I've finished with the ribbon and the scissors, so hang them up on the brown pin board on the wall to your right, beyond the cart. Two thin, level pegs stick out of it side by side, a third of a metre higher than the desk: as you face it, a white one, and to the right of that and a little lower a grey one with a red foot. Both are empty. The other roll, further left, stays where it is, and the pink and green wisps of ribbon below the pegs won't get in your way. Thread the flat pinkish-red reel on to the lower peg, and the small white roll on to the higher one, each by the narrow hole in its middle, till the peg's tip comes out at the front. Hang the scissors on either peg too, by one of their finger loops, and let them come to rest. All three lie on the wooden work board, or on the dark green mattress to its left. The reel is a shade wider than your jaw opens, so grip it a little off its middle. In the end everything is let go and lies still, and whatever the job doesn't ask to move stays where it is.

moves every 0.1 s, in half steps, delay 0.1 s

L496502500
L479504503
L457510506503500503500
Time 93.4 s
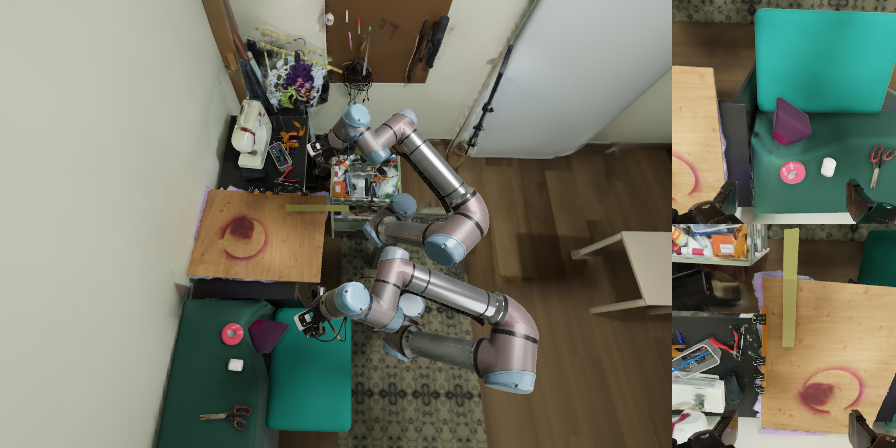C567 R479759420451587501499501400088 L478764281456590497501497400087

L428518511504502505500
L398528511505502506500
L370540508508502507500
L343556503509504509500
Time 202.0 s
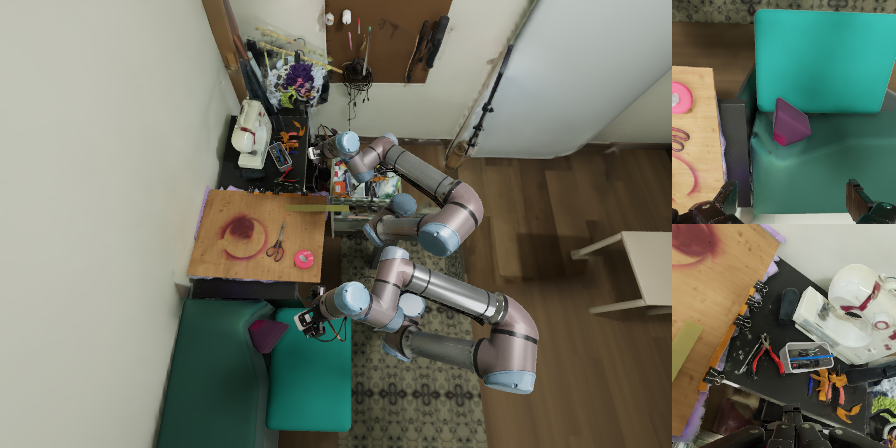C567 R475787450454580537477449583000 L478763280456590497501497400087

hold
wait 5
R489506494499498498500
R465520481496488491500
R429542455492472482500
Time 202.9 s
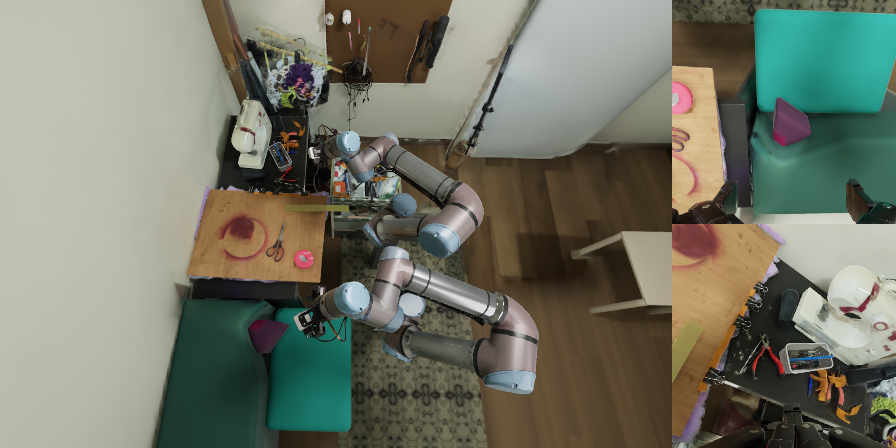C567 R475787450454581537477449583000 L478763280456590497501497400087

R388572421489454470500
R353608378486436458500
R325646331483420448500
R360624355487434457500
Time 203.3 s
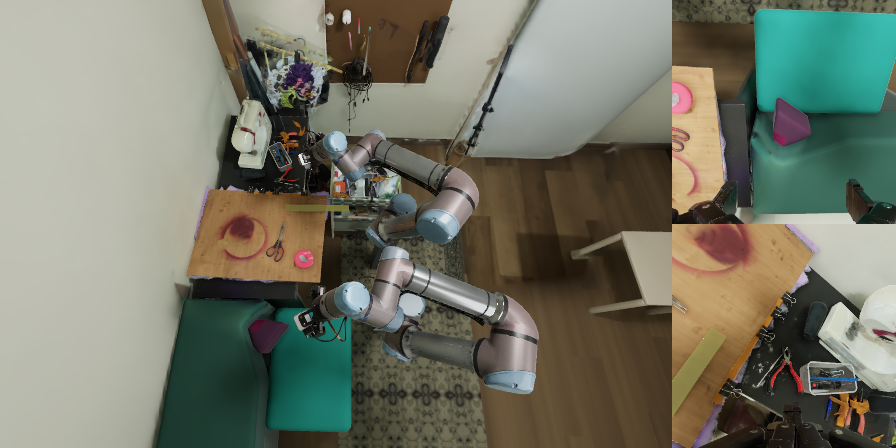C567 R461796439459588524454457578000 L478763280456590497501497400087

R357650319487426451500
R401614363492446464500
R398644322492436458500
R403674285494428452500
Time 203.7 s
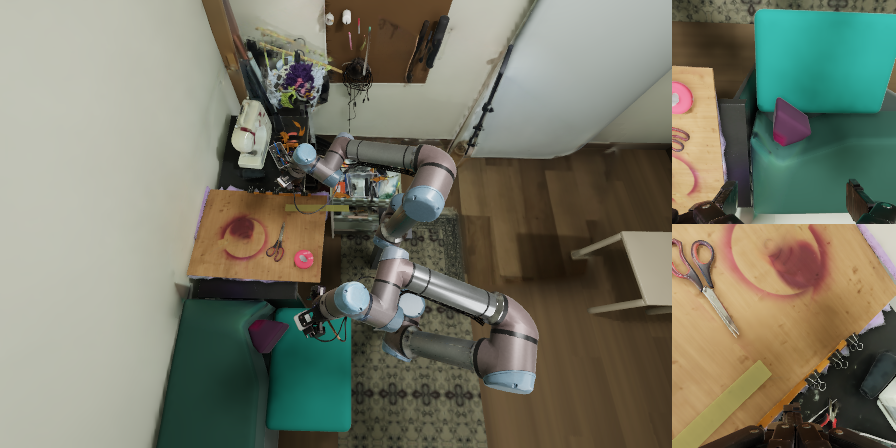C567 R445812420471595509428472563000 L478763280456590497501497400087

R426646321496440462500
R436666294497434460500
R454670292499436459500
R470634336499450468500
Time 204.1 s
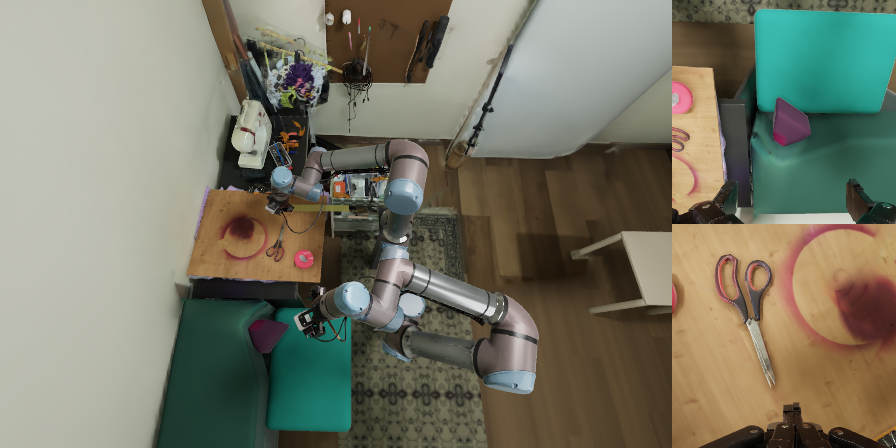C567 R435831397486599501410487541000 L478763280456590497501497400087

R481628346500454471500
R493600382501466478500
R498570418500476485500
R501546449500486491500
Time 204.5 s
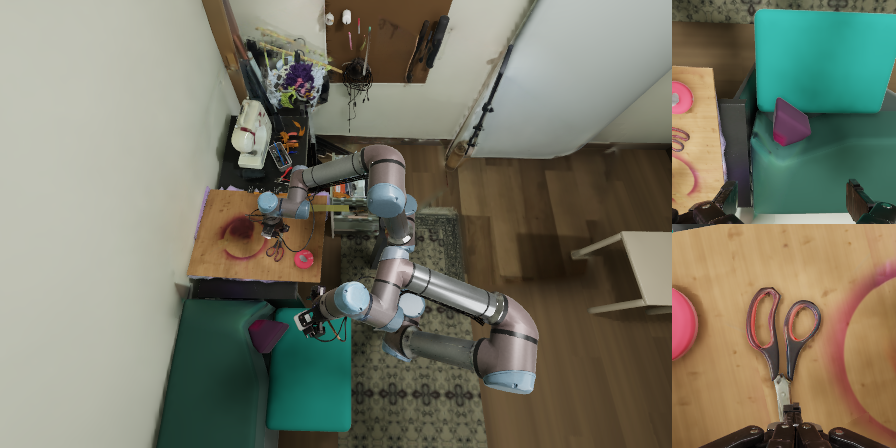C567 R433845379498600500403498524000 L478763280456590497501497400087

R501526473499492494500
R501514487
R500506496
R501504497
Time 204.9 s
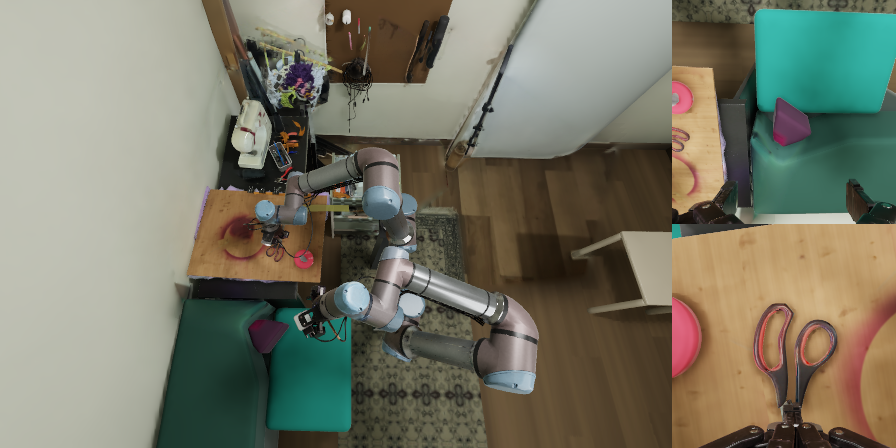C567 R433848376500600500402500521000 L478763280456590497501497400087

hold
hold
hold
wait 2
R500500500501500502540
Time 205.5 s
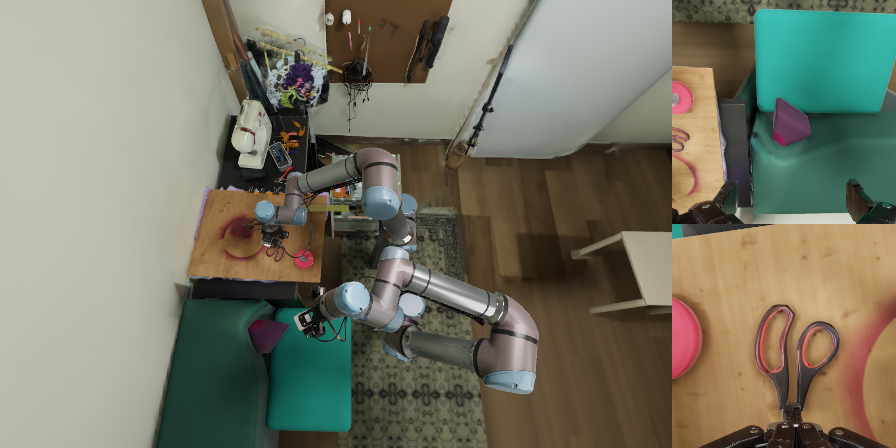C567 R433848375500600500402501520000 L478763280456590497501497400087

R500502500501500502540
R499504498501500502540
R499506498500500500540
R499506498500500500536
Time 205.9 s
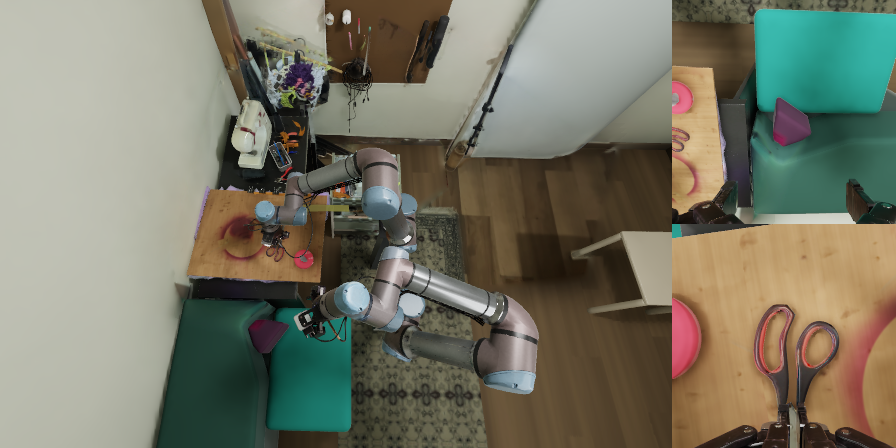C567 R433849375500600500402500520023 L478763280456590497501497400087

R499508498500500500521
R499508498500500500506
R499508498
R499508498
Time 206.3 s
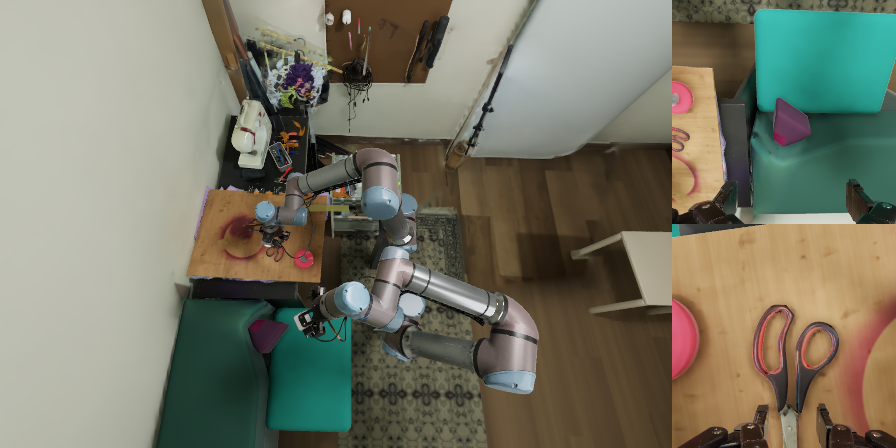C567 R433849375500600500402500520044 L478763280456590497501497400087

R499510498
R502510499
R502510499
R502510499
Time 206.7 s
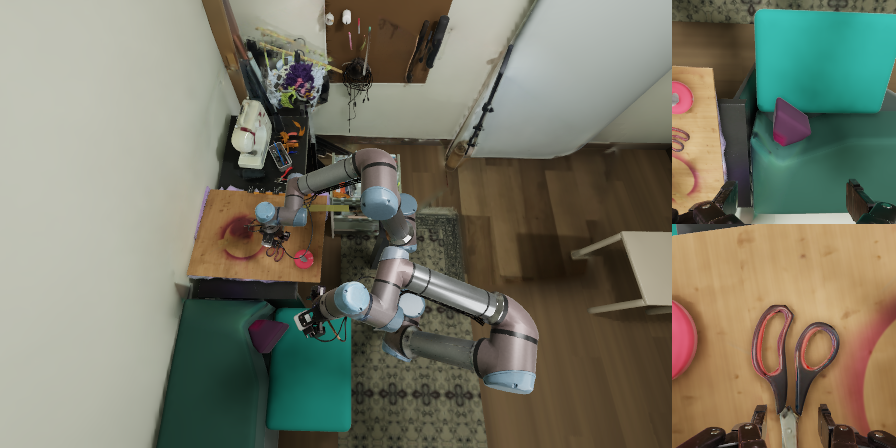C567 R433850375499600500402500520044 L478763280456590497501497400087

R500510500
R500510500
R500510500
R500510500
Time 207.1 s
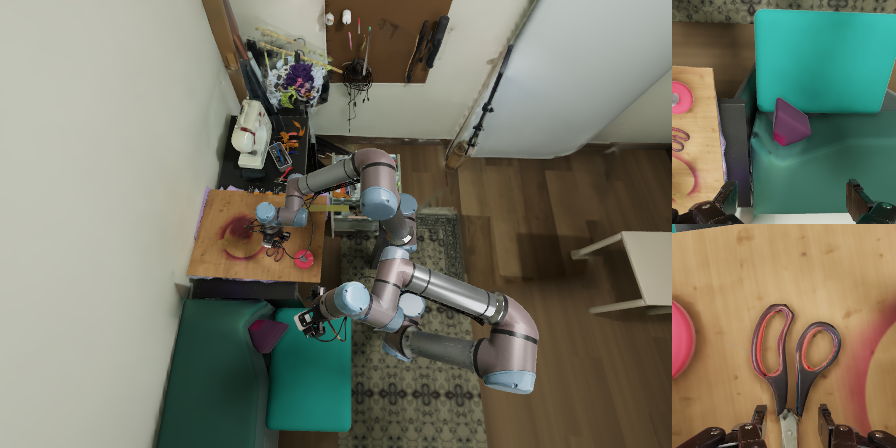C567 R433851375499600500402500520044 L478763280456590497501497400087

R502510499
R502510499
R502510499
R500510500
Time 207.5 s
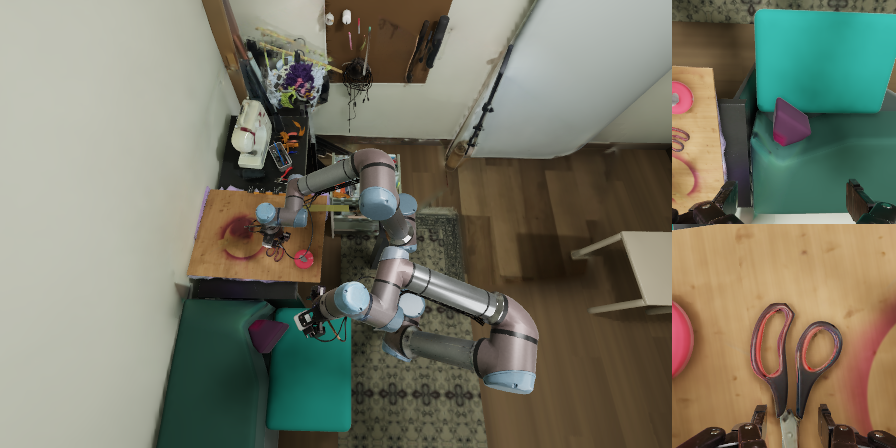C567 R433852375499600500402500520044 L478763280456590497501497400087

R500510500
R500510500
R500510500
R500510500
